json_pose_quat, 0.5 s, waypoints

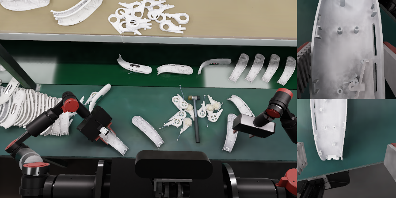R 262 -385 128, 0 -1 -100, -27 -96 1, 66. L 250 231 41, -38 -51 -77, -80 60 0, 50. Camera -23 56 1202, 38 -1 -92, 2 -100 1
{"right": {"position": [0.262, -0.385, 0.128], "rotation": [0.003, 0.991, -0.135, -0.001], "gripper": 0.066}, "left": {"position": [0.250, 0.231, 0.041], "rotation": [0.305, 0.423, -0.839, 0.152], "gripper": 0.050}}

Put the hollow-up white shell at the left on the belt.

{"right": {"gripper": 0.065}, "left": {"position": [0.251, 0.231, 0.089], "rotation": [0.305, 0.424, -0.839, 0.152], "gripper": 0.009}}
